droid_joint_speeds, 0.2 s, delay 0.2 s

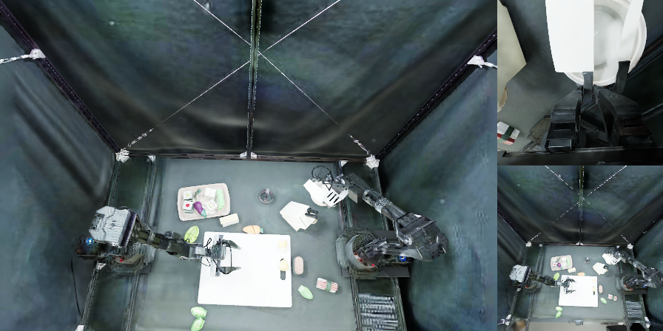R joints -62 -14 46 0 58 -15, 204 -362 79, -1 -1 -100, 70 -71 0, 14. L joints -7 9 53 -8 -40 5, -38 30 72, -4 -91 -41, 100 -4 -1, 64. Camera -191 22 1252, 42 -2 -91, 2 -100 3

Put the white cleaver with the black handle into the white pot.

[0.00, 0.00, 0.00, 0.00, 0.00, 0.00, 0.59, 0.00, 0.00, 0.00, 0.00, 0.00, 0.00, 0.00]
